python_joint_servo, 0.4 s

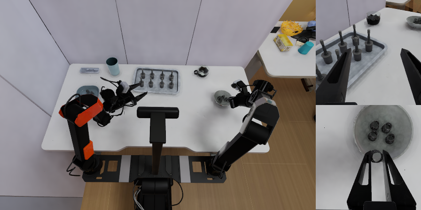R joints -31 93 -59 26 31 -48, 321 -413 100, 57 23 -78, 42 -91 4, 15. L joints -30 107 -23 -89 -28 0, 337 62 160, 56 -83 -2, -83 -56 0, 61. Camera -163 -8 873, 49 -1 -87, 1 -100 2
right.servo_j([-0.537, 1.622, -1.021, 0.451, 0.549, -0.839])
right.gripper.move(0.015)
left.servo_j([-0.521, 1.862, -0.394, -1.551, -0.482, 0.009])
left.gripper.move(0.061)

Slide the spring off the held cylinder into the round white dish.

right.servo_j([-0.565, 1.655, -0.996, 0.410, 0.553, -0.863])
right.gripper.move(0.000)
left.servo_j([-0.494, 1.849, -0.376, -1.561, -0.501, 0.008])
left.gripper.move(0.062)
